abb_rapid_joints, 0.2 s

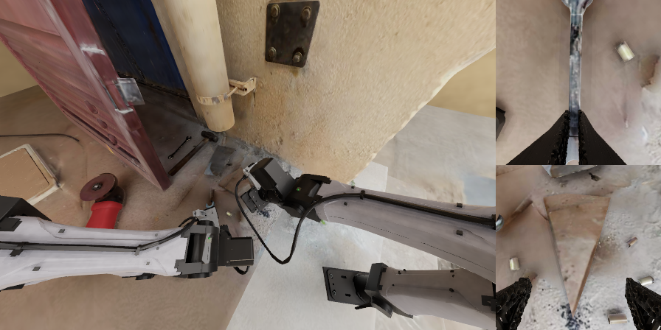R joints 57 94 59 -18 5 7, 244 25 396, 40 45 -80, 74 -68 -1, 93. L joints -80 82 45 -60 -19 -109, 86 142 346, 30 18 -94, 46 -89 -2, 11. Camera 24 6 865, 58 10 -81, 10 -99 -5
T_ROB_R: MoveAbsJ [56.5,93.8,58.9,-18.3,4.5,7.1], vmax, fine, tool0;
T_ROB_R: g_MoveTo 93.3;
T_ROB_L: MoveAbsJ [-80.2,82.3,44.7,-60.0,-19.1,-109.3], vmax, fine, tool0;
T_ROB_L: g_MoveTo 10.9;

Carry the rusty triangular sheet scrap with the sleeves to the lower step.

T_ROB_R: MoveAbsJ [57.0,96.6,58.7,-15.4,5.4,7.5], vmax, fine, tool0;
T_ROB_R: g_MoveTo 94.0;
T_ROB_L: MoveAbsJ [-80.5,81.4,45.2,-61.4,-20.1,-109.7], vmax, fine, tool0;
T_ROB_L: g_MoveTo 0.0;
